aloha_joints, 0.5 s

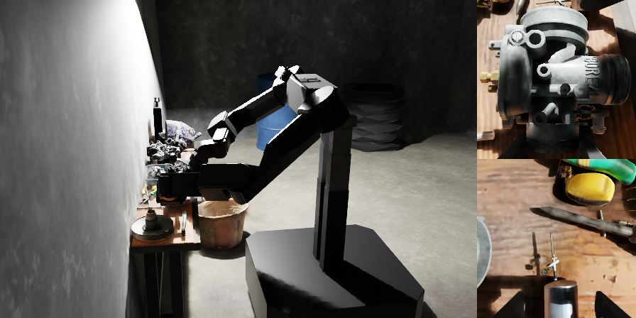R joints -52 25 82 -103 -60 -79 55, 571 -104 34, 49 -2 -87, -5 -100 0, 45. L joints 56 -17 -57 48 31 -71 -23, 618 30 29, -7 -71 -70, -99 10 0, 32. Torso joints 200. Base. Camera 620 1688 796, -14 -93 -34, -99 15 0
[0.975, -0.299, -0.992, 0.843, 0.542, -1.233, -0.395, 0.32, -0.900, 0.430, 1.432, -1.804, -1.043, -1.380, 0.961, 0.45, 0.200, 0.000, 0.000, 0.000]

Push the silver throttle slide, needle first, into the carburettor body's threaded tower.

[0.975, -0.299, -0.992, 0.843, 0.542, -1.233, -0.395, 0.00, -0.697, 0.432, 1.423, -1.880, -0.746, -1.419, 0.703, 0.46, 0.200, 0.000, 0.000, 0.000]
